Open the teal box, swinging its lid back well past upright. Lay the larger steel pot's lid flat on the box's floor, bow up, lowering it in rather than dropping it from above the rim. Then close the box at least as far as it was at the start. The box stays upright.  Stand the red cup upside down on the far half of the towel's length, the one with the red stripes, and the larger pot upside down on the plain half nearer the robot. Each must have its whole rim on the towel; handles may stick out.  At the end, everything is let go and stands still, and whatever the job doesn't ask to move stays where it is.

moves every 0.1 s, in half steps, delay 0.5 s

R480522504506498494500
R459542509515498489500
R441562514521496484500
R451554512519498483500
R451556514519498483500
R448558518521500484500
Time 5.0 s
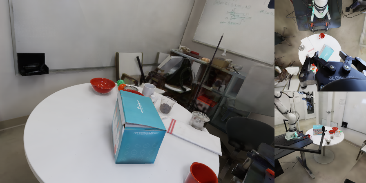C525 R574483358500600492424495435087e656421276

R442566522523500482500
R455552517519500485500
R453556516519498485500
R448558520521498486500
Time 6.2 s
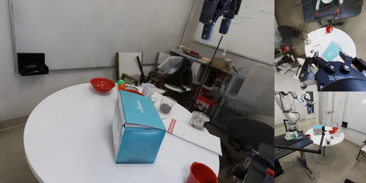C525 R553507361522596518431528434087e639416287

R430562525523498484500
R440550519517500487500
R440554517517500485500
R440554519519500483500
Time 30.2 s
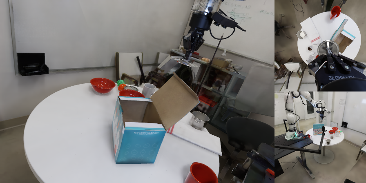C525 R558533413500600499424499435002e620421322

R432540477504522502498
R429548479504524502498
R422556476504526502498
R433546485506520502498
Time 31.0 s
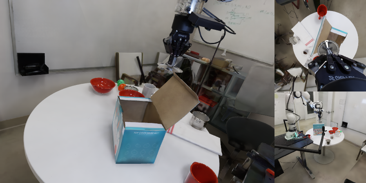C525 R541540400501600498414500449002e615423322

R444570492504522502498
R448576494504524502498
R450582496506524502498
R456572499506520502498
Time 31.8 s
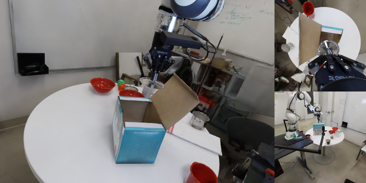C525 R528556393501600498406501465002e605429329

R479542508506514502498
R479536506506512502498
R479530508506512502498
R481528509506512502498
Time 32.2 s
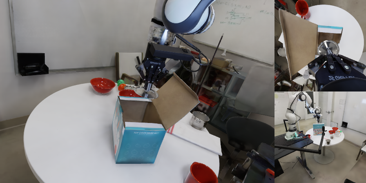C525 R525565391501600498404501471002e601433332

R483528509506510502498
R483530509506510502498
R483524509506510502498
R485518509506508502498
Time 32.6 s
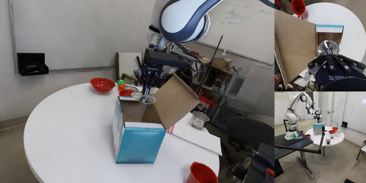C525 R524571391501600498403501475002e598435334

R485514509506506502498
R485510509506506502498
R485510509506506502498
R485510507506506502498
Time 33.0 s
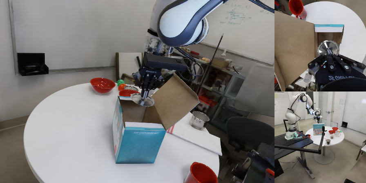C525 R524573391501600498403501477002e597436335

R490510505504506502498
R492508503
R496504504
hold
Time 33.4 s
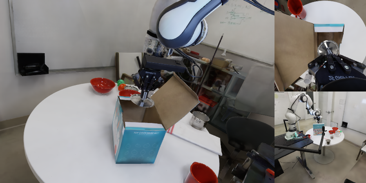C525 R524574391501600498402501478002e597437335

hold
hold
hold
hold
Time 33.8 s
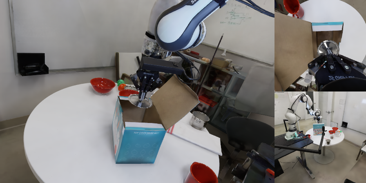C525 R522575392500600500402500480002e595438335

R502498496
R502498496
R502498496
R502498496
R502498496
R502498496
R502498496
R502498496
R502498496
R502498496
R502498496
R502498496
R502528496
R502558498
R500558500
R496578504
R493590510
R491574511
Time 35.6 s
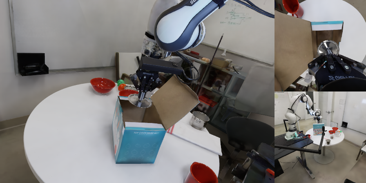C525 R522576392500600500402500481002e595438335

R488580521
R486586529
R484574531
R483586533
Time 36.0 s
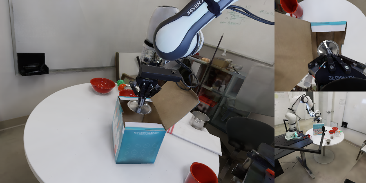C525 R523583391500600499402500481002e593441337

R483594533
R484578531
R486582527
R486586525504496498498
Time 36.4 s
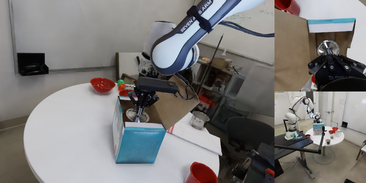C525 R523593391500600498402499481002e589447341

R486586523504494498498
R488586521504494500498
R488576521506494500498
R490564521506496500498
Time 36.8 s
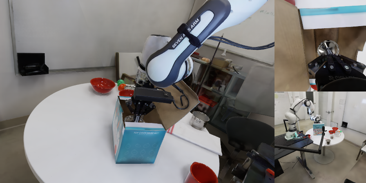C525 R523602392500600498402499482002e586453344

R490554521504496498498
R490548519504496498498
R488536519504496500498
R490528519504496500498
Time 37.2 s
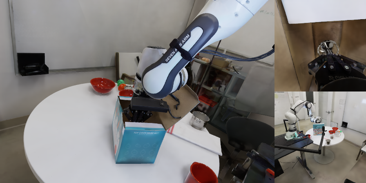C525 R522614392500600498402499482002e582461347

R493522517504496500516
R493518517504496500516
R495516516504496500514
R495516516504496498505
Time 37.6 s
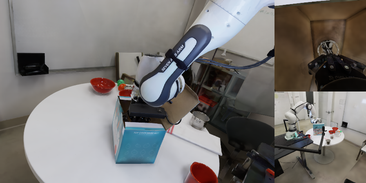C525 R522620393500600498402500482002e581466348

R497516512504496498500
R497512508
R498508504
hold
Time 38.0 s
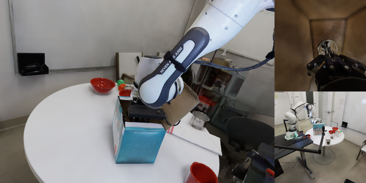C525 R522621393500600498402499482015e580468349

hold
R502496500
R502496500
R502472498
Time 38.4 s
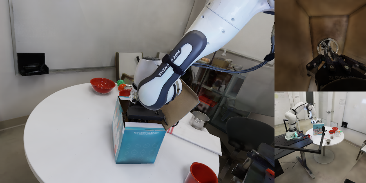C525 R521623395500600500402500481018e579470349

R502450498
R502416496
R507388492
R515360483
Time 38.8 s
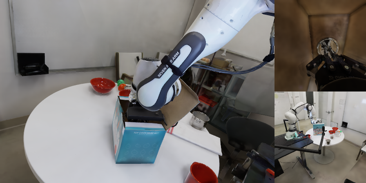C525 R521623395500600500402500481018e579470348

R522340476494498496500
R527330468494498496500
R529326462492500495500
R531328458492500495500
R531330458492500497500
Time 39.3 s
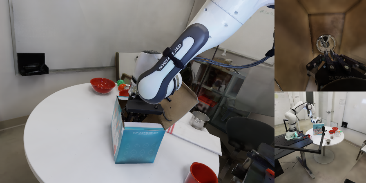C525 R518617398498600502402499481018e580467348

R529380458492500497500
R529428460492502497500
R527470462490502497500
R523494464490502497500
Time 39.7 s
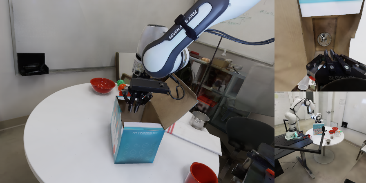C525 R518593399499600503402499480018e586451342

R519498467490502499500
R516496471490502499500
R512490477492502499500
R509488487
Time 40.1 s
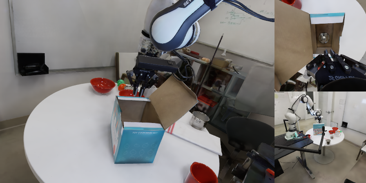C525 R519575398499600504402500479018e592440336

R506488494
R504492498
hold
hold
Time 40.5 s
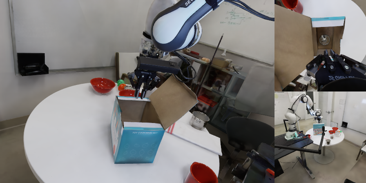C525 R520576395500600501402501480018e593439335

R498504500
R496504502
R496504502
R496504504
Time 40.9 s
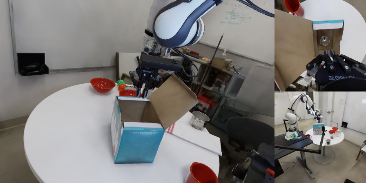C525 R521574394500600500402500481018e594438335

R498504504
R498504504
R498504504
R498504504
R498504504
R498504504
R498504504
R496502504
R496502504
R496500504
R496500504
R506460502499498508540
R516418501499494514540
R548386500496496528540
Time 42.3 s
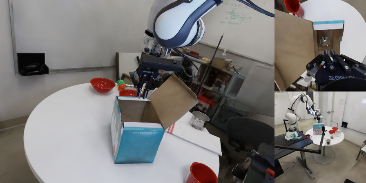C525 R522574394501600499402500481018e595438335

R581366492493496536540
R612360484493498542540
R598398479498498530540
R600402474500498530531
R596428471500498526522
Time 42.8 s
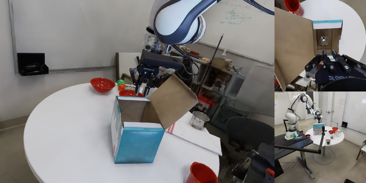C525 R521570395496600498402496480034e597436334

R600442474500498524514
R600458480501498516505
R600488482499498508500
R597512485
